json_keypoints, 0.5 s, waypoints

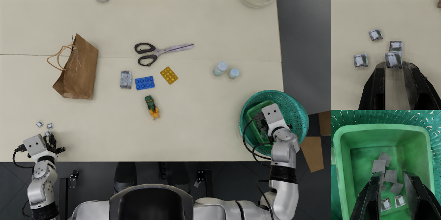R 265 -407 76, 52 -11 -85, 34 -88 32, 21. L 200 361 33, 71 28 -65, 38 -93 1, 17. Camera 163 4 855, 17 -6 -98, 0 -100 6
{"right": {"points": [202.7, -394.4, 177.4, 258.1, -388.9, 69.1, 272.3, -425.5, 82.4]}, "left": {"points": [115.3, 327.3, 110.2, 207.5, 343.7, 32.9, 193.3, 378.4, 32.4]}}

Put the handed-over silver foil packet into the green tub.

{"right": {"points": [194.7, -354.8, 246.1, 263.8, -302.0, 160.8, 281.5, -340.0, 161.9]}, "left": {"points": [127.2, 250.0, 132.4, 237.3, 234.0, 84.6, 236.9, 265.4, 83.6]}}
